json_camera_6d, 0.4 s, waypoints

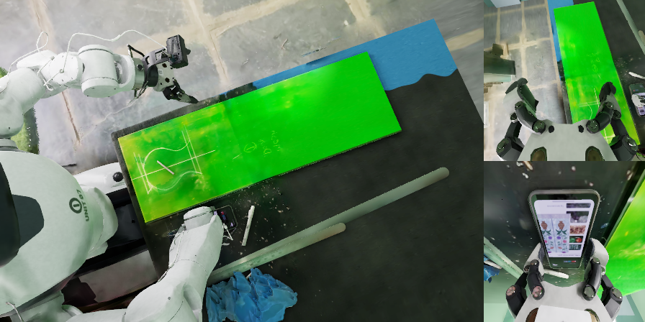R -102 206 1134, -1 14 99, -33 -94 12, 79. L -129 -222 929, 79 -9 60, 21 97 -14, 120. Camera 1162, 1 -14 -99
{"right": {"position": [-0.102, 0.206, 1.134], "rotation": [-0.943, 0.327, -0.057, -0.331, -0.935, 0.124], "gripper": 0.079}, "left": {"position": [-0.129, -0.222, 0.929], "rotation": [0.569, -0.237, -0.787, 0.213, 0.967, -0.138], "gripper": 0.120}}

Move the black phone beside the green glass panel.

{"right": {"position": [-0.100, 0.206, 1.134], "rotation": [-0.944, 0.326, -0.054, -0.331, -0.935, 0.126], "gripper": 0.065}, "left": {"position": [-0.129, -0.222, 0.929], "rotation": [0.569, -0.237, -0.787, 0.213, 0.967, -0.138], "gripper": 0.120}}
